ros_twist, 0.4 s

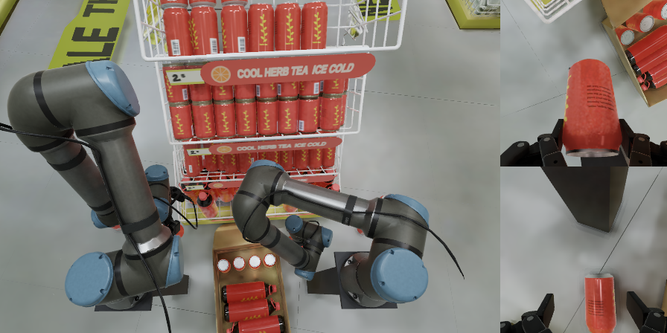R 169 -292 163, -20 -31 -93, -41 89 -21, 87. L 186 323 484, -45 7 -89, -45 -88 16, 65. Camera -28 -9 1564, 42 -1 -91, -1 -100 0

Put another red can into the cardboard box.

right_twist: {linear: {x: 0.000, y: 0.000, z: 0.000}, angular: {x: 0.00, y: 0.00, z: 0.00}}
right_gripper: {position: 0.087}
left_twist: {linear: {x: -0.108, y: -0.156, z: 0.028}, angular: {x: -0.11, y: -0.20, z: -1.41}}
left_gripper: {position: 0.045}
